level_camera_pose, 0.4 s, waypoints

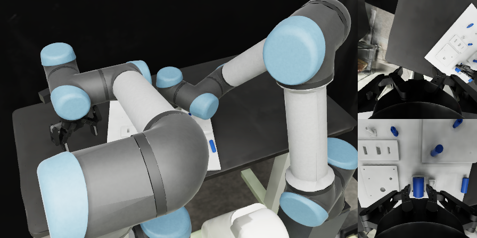R -31 936 875, -1 100 -1, 100 1 8, 46. L -280 766 732, 0 100 0, 72 0 69, 85. Camera 974, 0 68 73, 100 0 0
R492734469499600499600501508046 L430691433500600500572500569085

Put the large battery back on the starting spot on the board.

R492734469500600500600500508006
